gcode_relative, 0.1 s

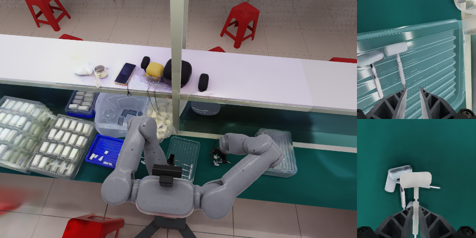R 325 -308 66, 0 0 -100, 99 16 0, 4. L 266 -3 69, 57 -22 -79, 76 -23 61, 14. Camera -106 -47 1334, 48 3 -88, 10 -100 1

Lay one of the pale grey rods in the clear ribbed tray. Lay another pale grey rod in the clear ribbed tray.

T1 G91 G1 X-0.2 Y10.6 Z1.1 A0.5 B-2.0 C8.7 S0.0
T2 G91 G1 X2.2 Y7.4 Z0.1 A0.6 B1.2 C4.0 S13.1
